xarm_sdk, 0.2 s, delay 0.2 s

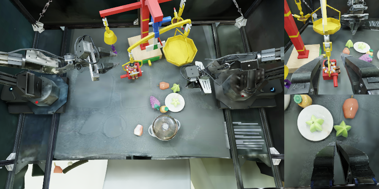R 8 -222 73, -11 51 -85, 99 13 -5, 0. L 82 101 219, 24 -94 -25, -97 -25 0, 32. Camera -257 -3 828, 29 0 -96, -2 -100 0
right.set_servo_cartesian([8.5, -222.4, 72.9, -176.6, -31.4, 95.6])
right.set_gripper_position(0)
left.set_servo_cartesian([81.9, 100.6, 218.6, -178.9, -75.5, -76.8])
left.set_gripper_position(431)

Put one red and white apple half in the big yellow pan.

right.set_servo_cartesian([-13.8, -186.1, 79.8, -177.5, -20.7, 104.1])
right.set_gripper_position(842)
left.set_servo_cartesian([82.0, 100.7, 218.5, -179.2, -75.6, -76.5])
left.set_gripper_position(429)
